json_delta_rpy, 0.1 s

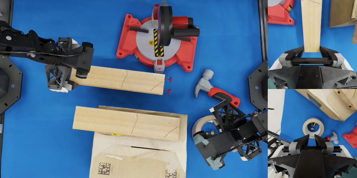R -139 -251 102, -1 -1 -100, 86 51 -1, 20. L 32 181 77, -2 -30 -95, -99 12 -2, 61. Camera -178 7 784, 23 0 -97, 2 -100 1

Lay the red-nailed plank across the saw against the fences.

{"right": {"grip": 0.28}, "left": {"position": {"x": 3.3, "y": -12.3, "z": 3.4}, "rotation": {"roll": 0.2, "pitch": 0.0, "yaw": -0.3}, "grip": 0.67}}
